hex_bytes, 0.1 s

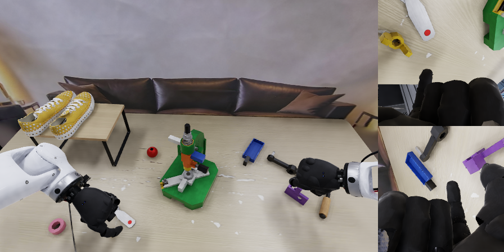R 359 572 340, 18 97 19, 69 1 -73, 33, tips -46 -124 197, -25 -162 197, -42 -128 96, -29 -131 86, -8 -124 83. L -240 610 248, 0 100 1, 95 0 -32, 66, tips -40 108 205, -25 188 194, -28 134 93, -16 135 89, 2 128 78. Camera 686, -1 69 73, 100 1 0

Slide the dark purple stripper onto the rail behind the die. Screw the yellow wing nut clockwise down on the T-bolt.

7FB7FA8607F080E7EF9CC8008008008008008008008008008008008008008008008077FA85480080080049F800800800800800800800800800800800800800800800
